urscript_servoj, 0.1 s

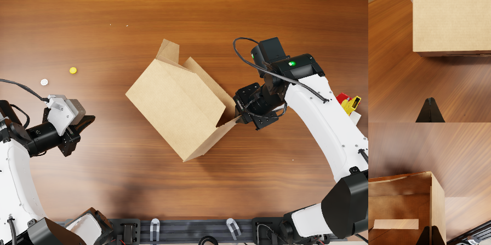R joints 16 95 79 -72 -20 79, 272 -108 152, -8 34 -94, -89 -44 -8, 3. L joints 35 75 54 -63 57 82, 261 257 191, 52 -66 -54, -78 -62 1, 0. Camera 29 37 896, 30 -1 -95, -1 -100 0
servoj([0.2839, 1.6560, 1.3736, -1.2571, -0.3444, 1.3749]) # right
rq_move(246) # right
servoj([0.6113, 1.3036, 0.9390, -1.0927, 0.9930, 1.4225]) # left
rq_move(255) # left

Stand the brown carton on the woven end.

servoj([0.3746, 1.5936, 1.4268, -1.2755, -0.0997, 1.3344]) # right
rq_move(255) # right
